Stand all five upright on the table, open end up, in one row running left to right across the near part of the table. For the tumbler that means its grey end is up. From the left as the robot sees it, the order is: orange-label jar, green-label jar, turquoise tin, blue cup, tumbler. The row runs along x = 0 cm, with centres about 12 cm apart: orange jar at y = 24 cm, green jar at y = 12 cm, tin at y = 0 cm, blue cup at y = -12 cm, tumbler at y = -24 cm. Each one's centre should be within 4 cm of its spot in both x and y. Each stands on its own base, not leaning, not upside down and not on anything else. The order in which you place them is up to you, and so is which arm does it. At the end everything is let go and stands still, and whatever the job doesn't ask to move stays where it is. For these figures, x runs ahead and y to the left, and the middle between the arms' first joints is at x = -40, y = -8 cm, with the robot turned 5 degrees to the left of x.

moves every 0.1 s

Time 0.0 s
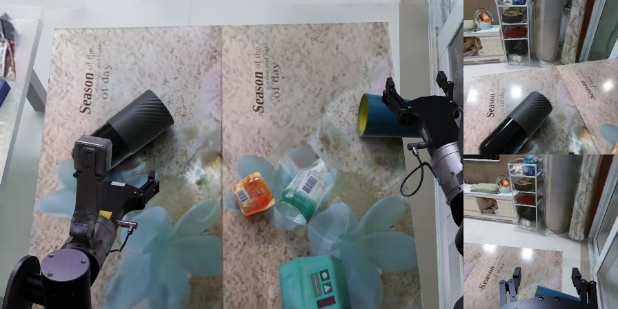C568 R573706363485530594599502515071e585728233 L464736338516557580598498482070e436727213

L505501499503503503462
L509503498506506506461
L515506494508509509472
L517507493510511511491
L520508492510512511500
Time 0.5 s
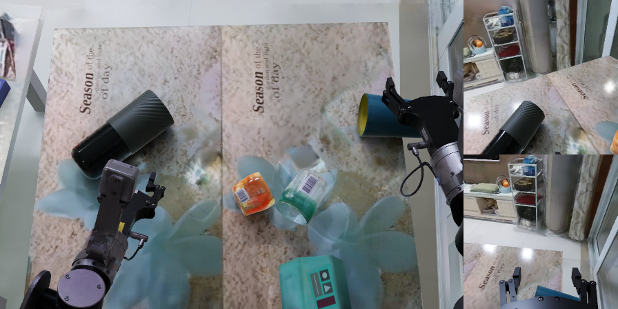C568 R573706363485530594599502515071e585728233 L469736337520546586595514471032e427723208

L519510492509512511500
L519510492509511512500
L518510492510511512500
L519510492510512511500
L518511493510511511500
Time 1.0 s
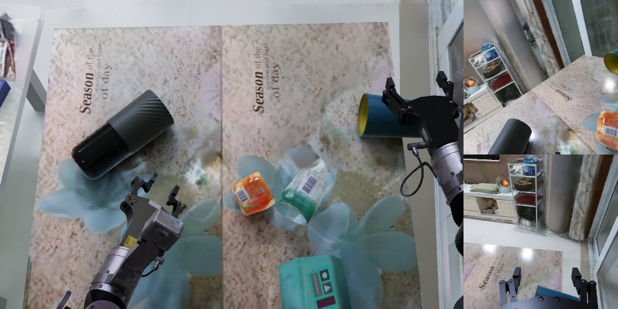C568 R573706363485530594599502515071e585728233 L479739333530533590582539459032e418717206

L518510493510511512500
L518509493510511512500
L518508494510511511500
L518508494510511511500
L517508494511511511500
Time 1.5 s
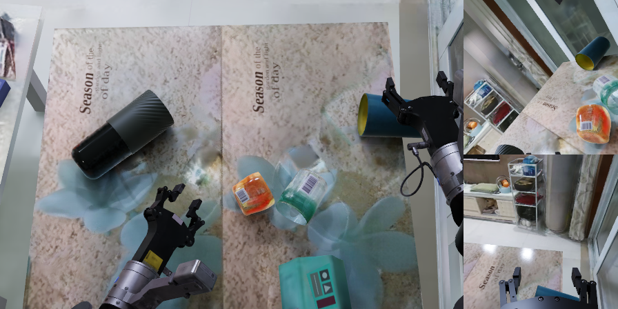C568 R573706363485530594599502515071e585728233 L488742330542521588563563455032e414714208

L517508495511511511500
L517508495510511512500
L517507495511511512500
L517507495511511511500
L517508494510511511500
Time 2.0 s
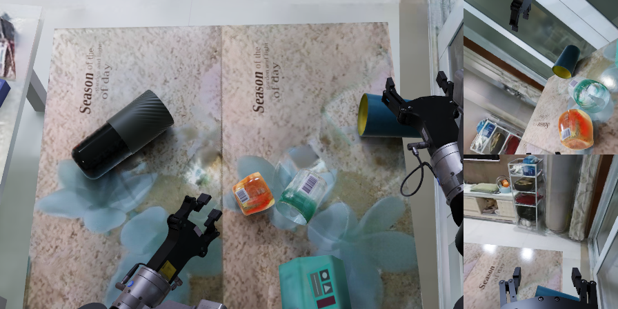C568 R573706363485530594599502515071e585728233 L497745327556513582540582460032e412713213

L517507495511511511500
L517506495511511511500
L516507495511511511500
L517506495511511511500
L517507496511511512500
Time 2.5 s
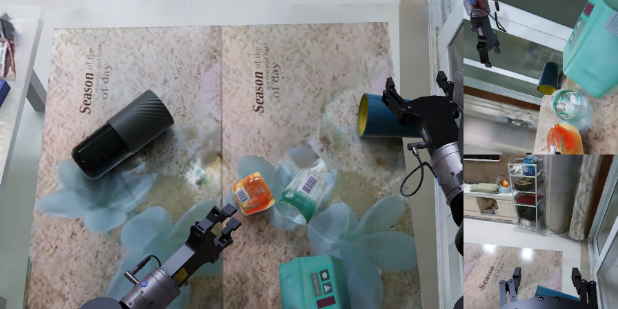C568 R573706363485530594599502515071e585728233 L506748323570509571515595473032e412714219

L517506496511511511500
L517506496511511511500
L518506495511511511500
L518505495511511510500
L518505495511511510500
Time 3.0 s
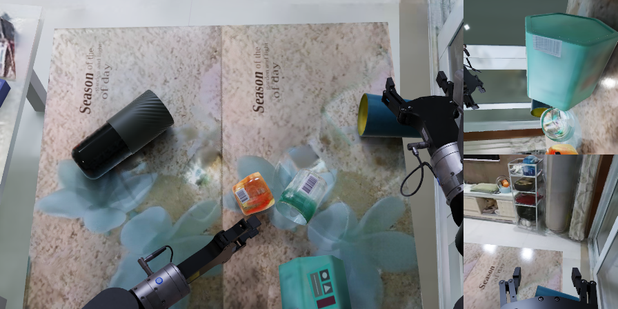C568 R573706363485530594599502515071e585728233 L514751320580510559495599491032e413714225

L519505496511510511500
L518504497510510510500
L512503498506507506500
L508502503504503503500
L509502504503502502500
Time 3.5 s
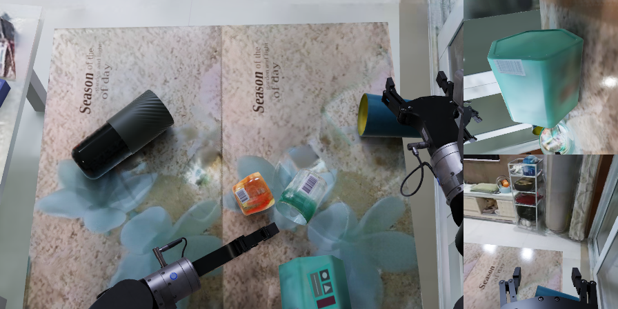C568 R573706363485530594599502515071e585728233 L522753319586513549481598508032e415714231

L509501504502502502500
L508501504501502502500
L508502503501502502500
L507502503502502502500
L507502503502502502500
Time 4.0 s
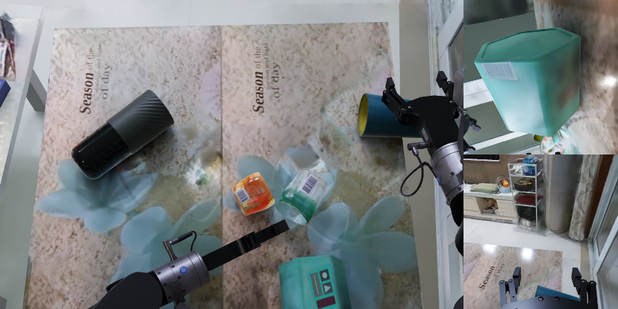C568 R573706363485530594599502515071e585728233 L525754320587514547478597512032e417716234

L505501503
L503500501
hold
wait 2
L507502506
L512502513
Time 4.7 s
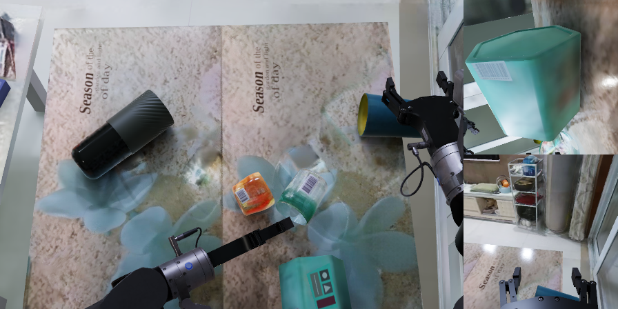C568 R573706363485530594599502515071e585728233 L528754322587515546477597513032e420717237

L516501517
L517501518
L516501516
L514501514
L509501509
